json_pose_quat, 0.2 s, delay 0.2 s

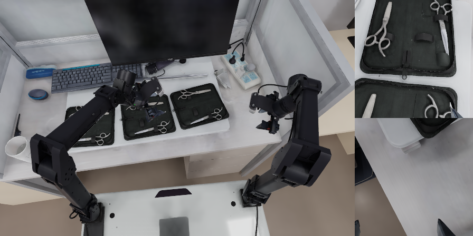R 264 -367 170, 12 32 -94, 92 -39 -1, 69. L 366 25 181, 20 -67 -71, -95 -30 1, 87. Camera -82 -22 917, 46 -3 -89, -9 -100 -1
{"right": {"position": [0.264, -0.367, 0.170], "rotation": [0.101, -0.821, -0.544, -0.142], "gripper": 0.069}, "left": {"position": [0.366, 0.025, 0.181], "rotation": [0.227, 0.748, -0.546, 0.302], "gripper": 0.087}}

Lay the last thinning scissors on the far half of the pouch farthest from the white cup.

{"right": {"rotation": [0.101, -0.821, -0.543, -0.142], "gripper": 0.070}, "left": {"position": [0.366, 0.029, 0.180], "rotation": [0.224, 0.751, -0.544, 0.299], "gripper": 0.088}}
